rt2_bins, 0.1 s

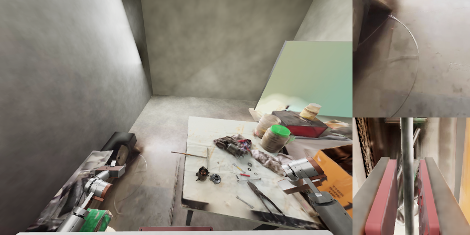R 333 -686 103, 5 -71 -70, 0 -71 71, 9. L 549 421 -15, 75 1 -66, -1 -100 -3, 84. Base. Camera 58 -2 801, 80 0 -61, -1 -100 0

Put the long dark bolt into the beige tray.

0 126 119 122 125 130 133 255 128 128 128 128 128 128 0 128 128 128
